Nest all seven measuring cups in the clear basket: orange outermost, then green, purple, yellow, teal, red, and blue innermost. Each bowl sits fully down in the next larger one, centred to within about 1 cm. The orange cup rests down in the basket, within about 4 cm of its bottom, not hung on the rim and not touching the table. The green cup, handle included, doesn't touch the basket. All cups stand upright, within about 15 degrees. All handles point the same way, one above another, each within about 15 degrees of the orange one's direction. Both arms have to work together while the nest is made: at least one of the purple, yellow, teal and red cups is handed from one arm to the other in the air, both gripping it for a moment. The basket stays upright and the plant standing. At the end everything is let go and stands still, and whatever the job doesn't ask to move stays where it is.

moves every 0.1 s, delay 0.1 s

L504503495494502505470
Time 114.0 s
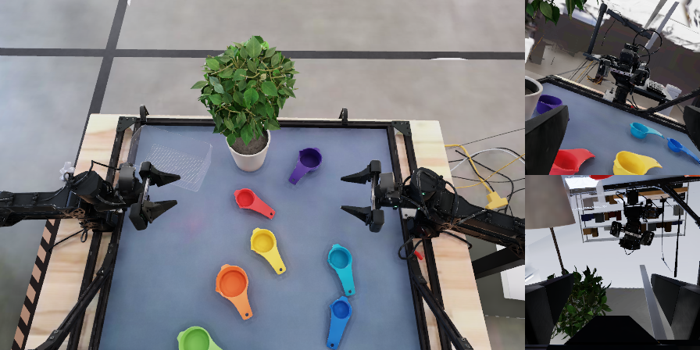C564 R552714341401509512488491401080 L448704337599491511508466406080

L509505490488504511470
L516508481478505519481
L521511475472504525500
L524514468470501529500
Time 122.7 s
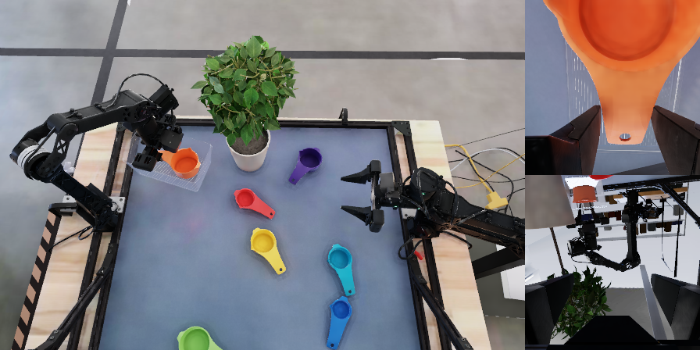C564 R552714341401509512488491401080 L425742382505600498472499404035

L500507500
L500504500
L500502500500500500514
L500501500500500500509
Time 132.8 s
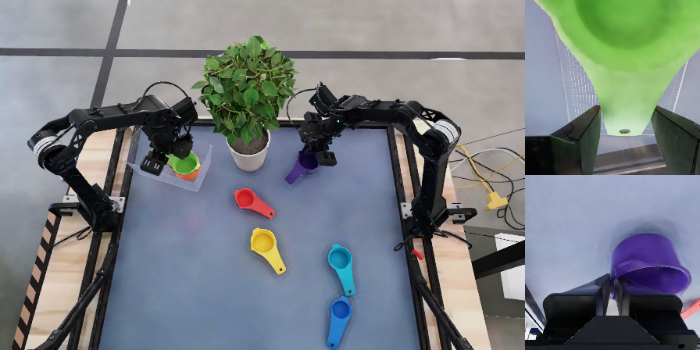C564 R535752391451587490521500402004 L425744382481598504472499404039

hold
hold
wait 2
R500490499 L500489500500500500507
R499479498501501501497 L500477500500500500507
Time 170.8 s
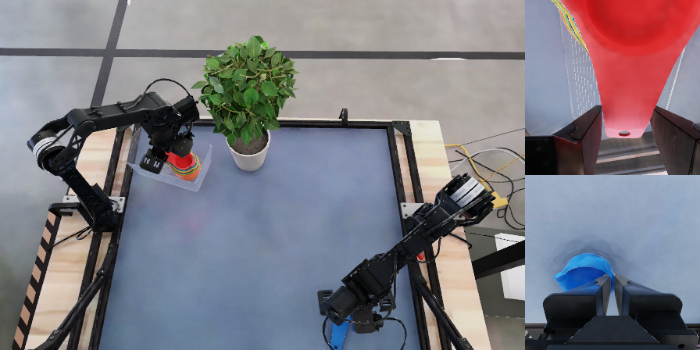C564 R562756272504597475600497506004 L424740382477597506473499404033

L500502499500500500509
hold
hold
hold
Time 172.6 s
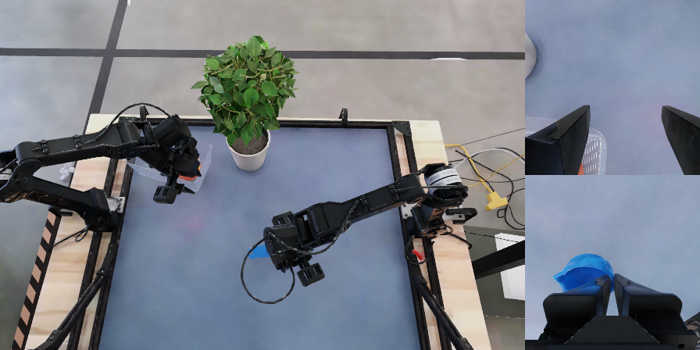C564 R513739309473596495527503404004 L461723345556582484473500404049

R455490535495532509498 L546500462494505487500
R469493524496522506497 L532505477496502493500
R480495517497514504497 L520509486498501497500
R491497507498506502498 L509507496
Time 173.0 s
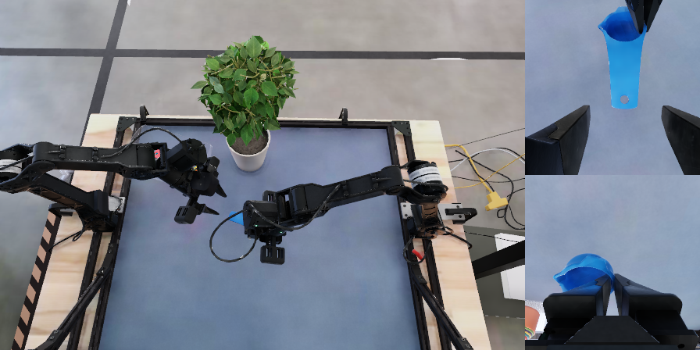C564 R501737319465594501495500400004 L474723335565573477469497405049

R497499502 L503503498
hold
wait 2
L508507500499503501500
L517514499498507502500
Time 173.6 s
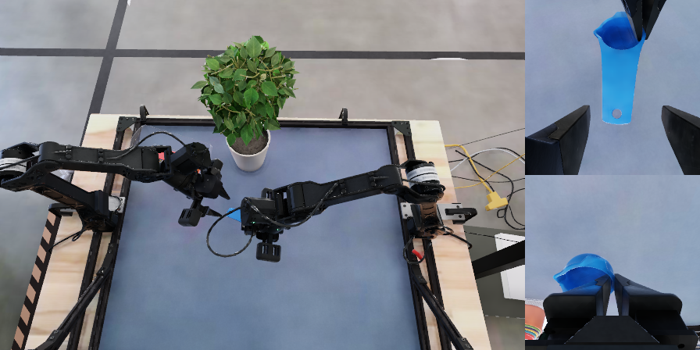C564 R499737320464593502493499400004 L476725334564573477469497405049

L521517497498506501500
L519517495499503500500
L513513495
L509508497
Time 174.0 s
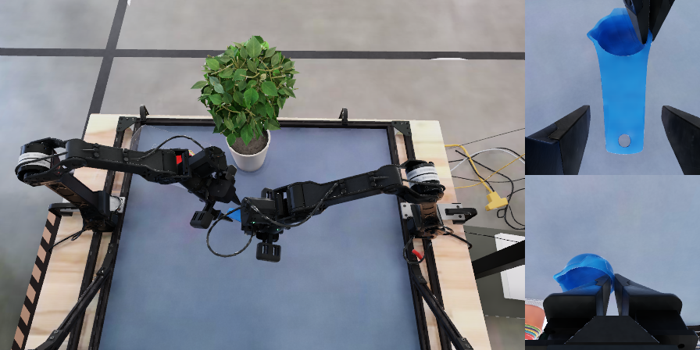C564 R499737320464593502493499400004 L483732332561573471463494407049

L505504498500500500460
L502502500500500500460
L501499500500500500462
L500500500500500500469
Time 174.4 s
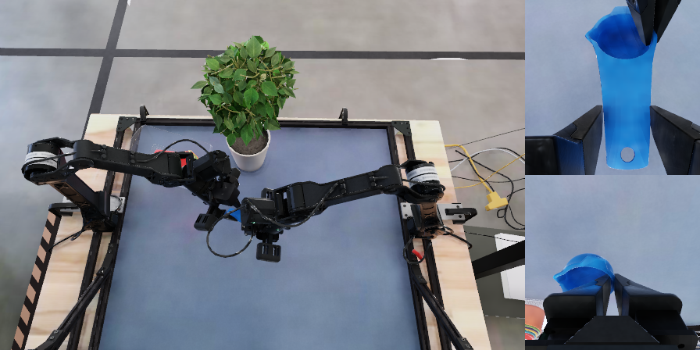C564 R499737320464593502493499400004 L485734332561573471463494407032

L501500500500500500469
L500500500500500500469
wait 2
R504491500500500500540
R508482500500500500540
R516470501500500500540
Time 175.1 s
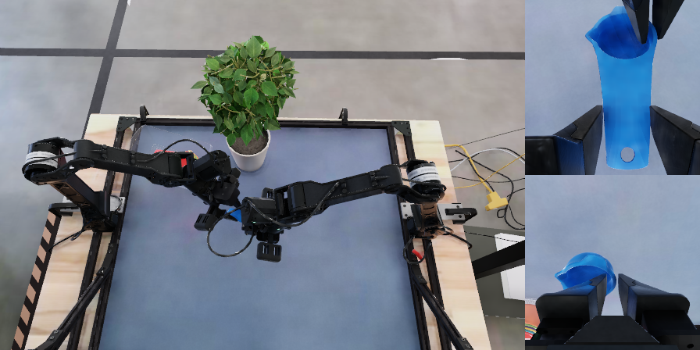C564 R500735320464593501493499400022 L485734332561574471463494407032

R522464501500500500528
R520471501500500500515 L491500505503497501490
R514482502501500500506 L481500510506495502490
R507493501 L462492521510497502490
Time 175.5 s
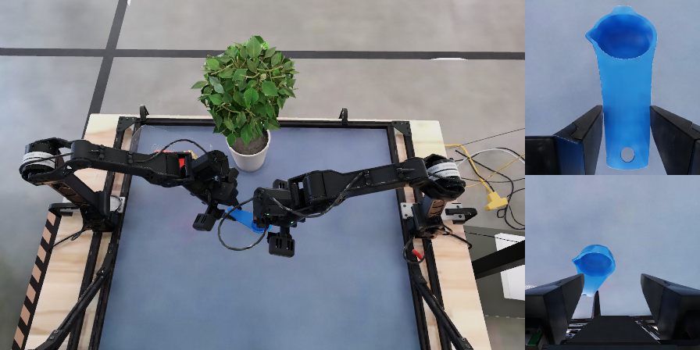C564 R507723320463593501493499400059 L483734333561574474464496407032

R503498501 L448485530511499503490
L443480536507503502490
L443480539503505502490
L445481542499504500490
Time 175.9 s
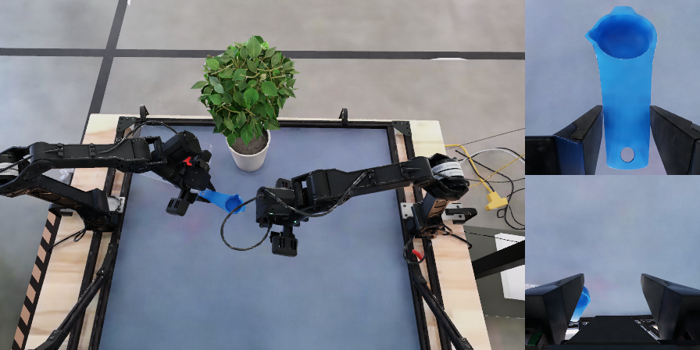C564 R508721320464593502493499400059 L463727345559579483465505406032

L446484542497502499490
L446489542495499499490
L446493543496498498490
L449500539497498500490
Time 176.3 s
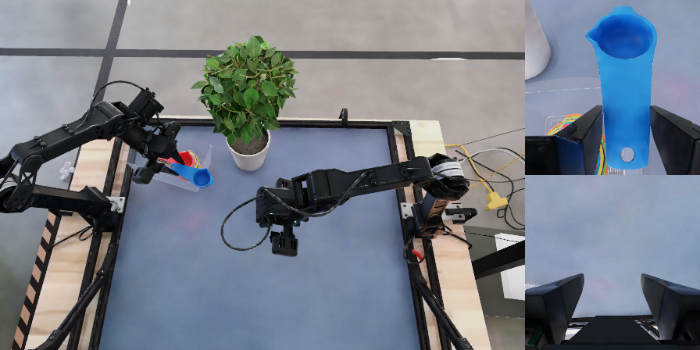C564 R508721320464593502493499400059 L441722363559578478464501407032

L452505535498498501490
L466506525
L478505516500500501490
L491503507
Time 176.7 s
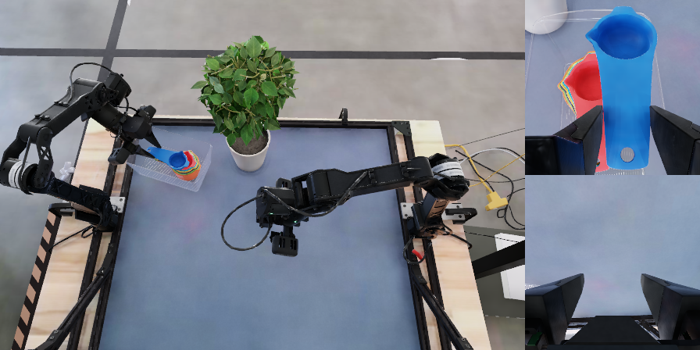C564 R508721320464593502493499400059 L425723375559577477465499406032

L496501502
hold
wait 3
L503503508
L506507516501501501490
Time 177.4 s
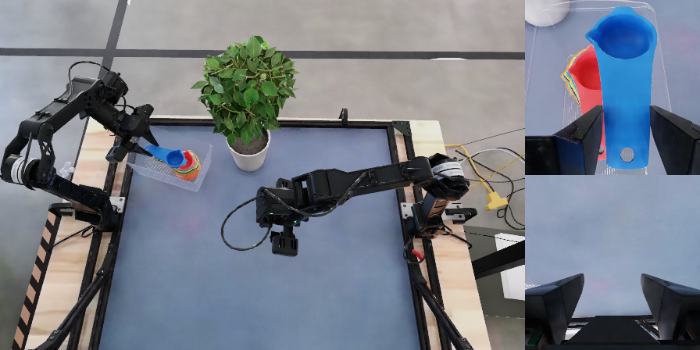C564 R508721320464593502493499400059 L423724377559578477465498406032

L507514518
L506519517
L503522510
L501524504
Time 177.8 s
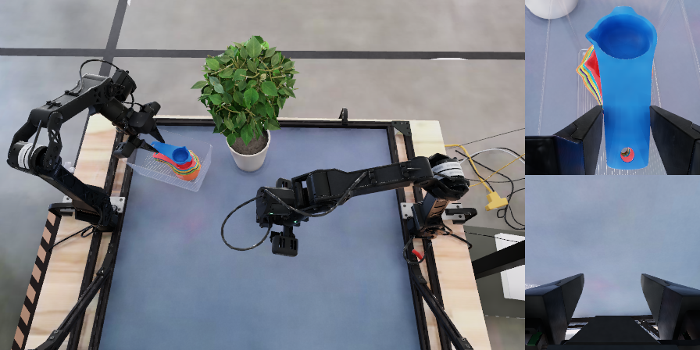C564 R508721320464593502493499400059 L426731383558578477464499407032

L500520500
L500515500
L500508500
L500506500
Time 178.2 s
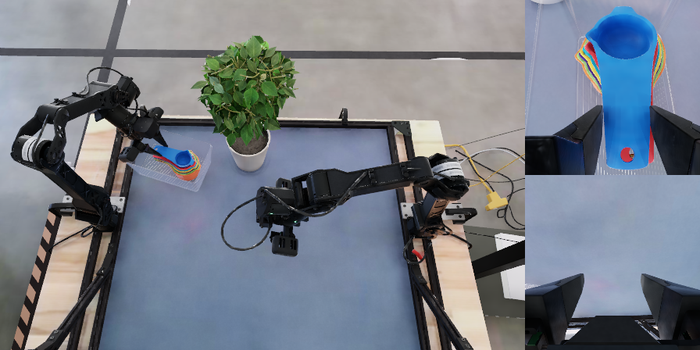C564 R508721320464593502493499400059 L426737383558578477464498407032

L500503501500500500514
L500502501500500500512
L500501500500500500510
hold
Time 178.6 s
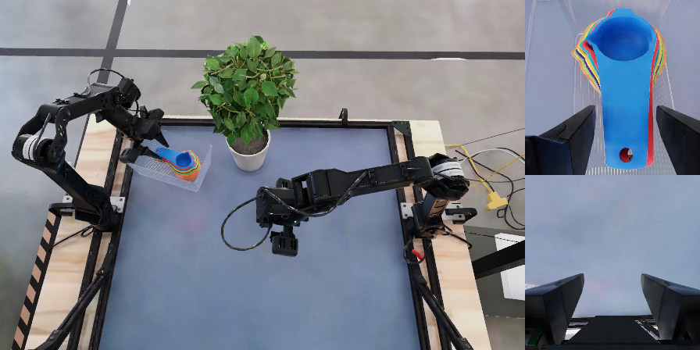C564 R508721320464593502493499400059 L426738383558578476464498407042

hold
hold
hold
L500488501501500500517
L500477500500500500517
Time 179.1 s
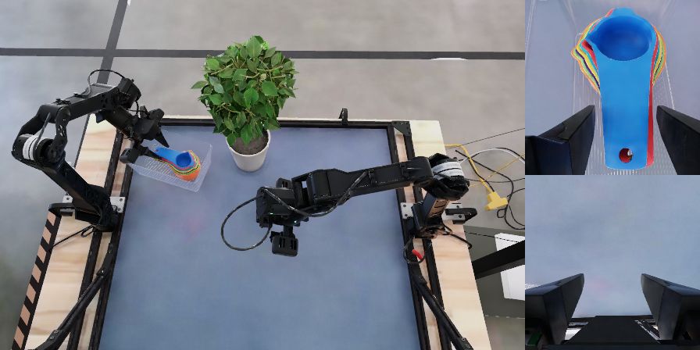C564 R508721320464593502493499400059 L426737384558578478464500407048

L495465493500500500511
L490459485
L490465486
L493476489
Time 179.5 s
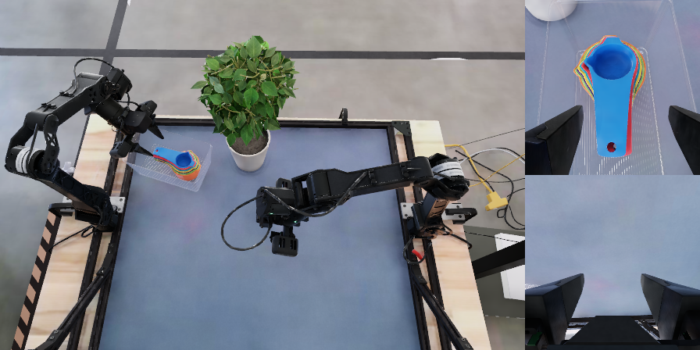C564 R508721320464593502493499400059 L423724380558578477465498406059

L497489495
L499496498
hold
hold
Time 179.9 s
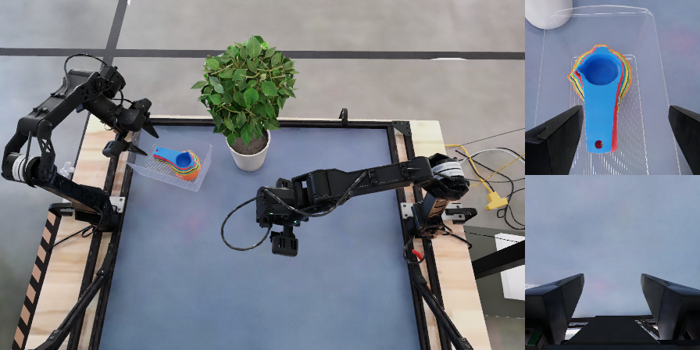C564 R508721320464593502493499400059 L422720378558578477465498407059

hold
hold
hold
hold
